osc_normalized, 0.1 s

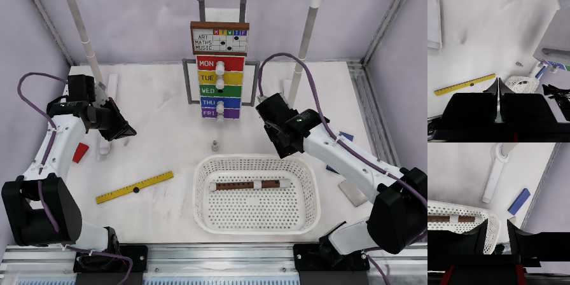R 282 -217 155, 54 -23 -81, 25 -88 42, 45. L 334 257 164, 50 -30 -81, 33 -80 50, 0. Camera -175 0 944, 51 2 -86, 0 -100 -2

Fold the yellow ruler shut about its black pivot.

[-0.013, 0.079, -0.003, 0.025, 0.016, 0.072, -0.03, -0.026, 0.030, -0.029, -0.009, 0.074, 0.069, 1.00]
